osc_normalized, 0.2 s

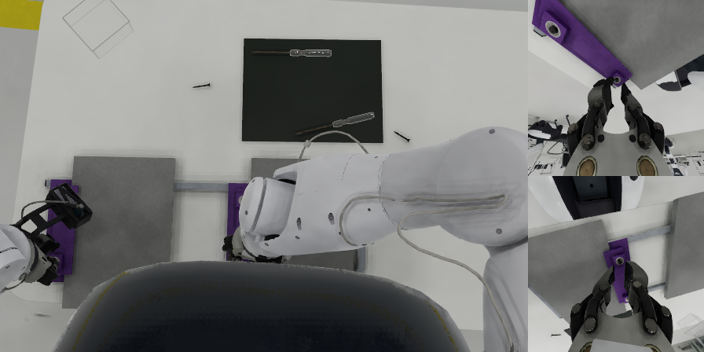R 217 35 67, -25 20 -95, 12 98 18, 16. L 184 358 72, 0 -1 -100, -64 -77 1, 11. Camera 183 0 1062, 18 2 -98, 10 -100 0

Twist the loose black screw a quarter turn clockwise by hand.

[-0.013, 0.011, 0.001, -0.179, -0.303, 0.261, 0.72, 0.000, 0.000, 0.000, 0.000, 0.000, 0.000, 0.82]
